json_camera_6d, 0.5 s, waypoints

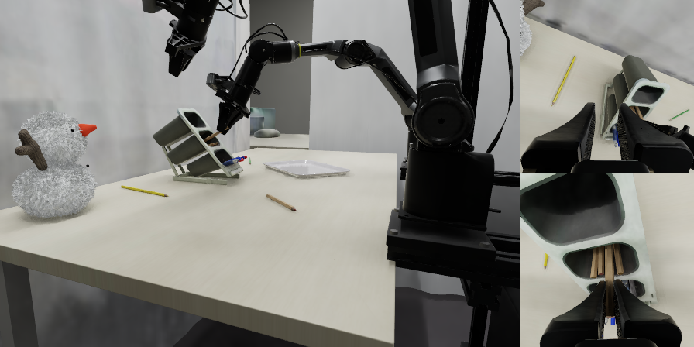R -102 -124 883, -45 89 3, 38 16 91, 7. L -172 -226 685, -46 62 64, 23 -60 76, 24. Camera 181, 0 -98 -18
{"right": {"position": [-0.102, -0.124, 0.883], "rotation": [-0.810, -0.418, 0.411, 0.379, 0.160, 0.911], "gripper": 0.007}, "left": {"position": [-0.172, -0.226, 0.685], "rotation": [-0.859, -0.495, -0.129, 0.234, -0.605, 0.761], "gripper": 0.024}}

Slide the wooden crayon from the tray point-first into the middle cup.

{"right": {"position": [-0.113, -0.117, 0.891], "rotation": [-0.812, -0.421, 0.405, 0.375, 0.155, 0.914], "gripper": 0.024}, "left": {"position": [-0.173, -0.226, 0.685], "rotation": [-0.861, -0.493, -0.126, 0.234, -0.604, 0.762], "gripper": 0.024}}
